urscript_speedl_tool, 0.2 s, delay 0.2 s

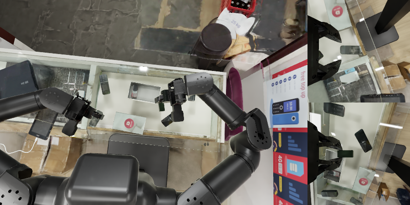R 53 926 149, -25 97 -3, -96 -25 -12, 29. L -315 958 89, 0 100 0, -89 0 46, 67. Camera 1006, 1 99 15, 100 -1 0

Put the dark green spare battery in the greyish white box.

speedl(in_tool([-0.045, 0.062, 0.018, -0.08, -0.04, 0.13]), a=5) # right
rq_move(213) # right
speedl(in_tool([0.000, 0.000, 0.000, 0.00, 0.00, 0.00]), a=5) # left
rq_move(72) # left
